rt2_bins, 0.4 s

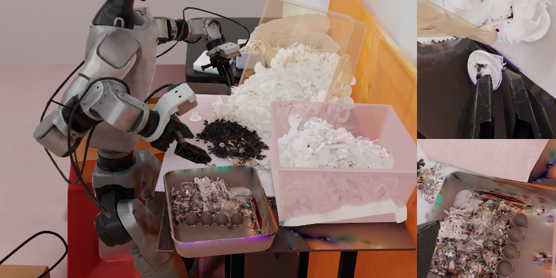R 160 -280 172, 74 33 -58, 37 -93 -6, 82. L 239 356 24, 38 -44 -81, -82 -56 -8, 5. Camera 189 -1215 698, -1 88 -48, 100 1 0

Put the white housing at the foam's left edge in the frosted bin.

0 128 128 128 128 128 128 0 128 133 141 128 128 132 119
